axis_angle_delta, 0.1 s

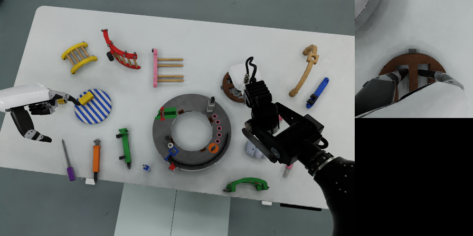R 551 -137 -29, 6 20 -98, 97 23 10, 13, tips -25 137 200, -32 170 214, -39 127 163, -60 130 156, -82 134 150. L 327 289 182, -44 -69 -57, 87 -48 -8, 91, tips 26 92 187, 23 213 189, 37 127 148, 58 132 142, 80 136 135. Camera 184 -1 773, 29 4 -96, 9 -100 -1

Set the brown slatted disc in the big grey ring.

right position: 0.0 -0.1 0.0; rotation: -0.01 0.12 -0.99 0.5; gripper: 2.4; thumb: 0.0 0.0 0.0; index: 0.0 0.4 0.0
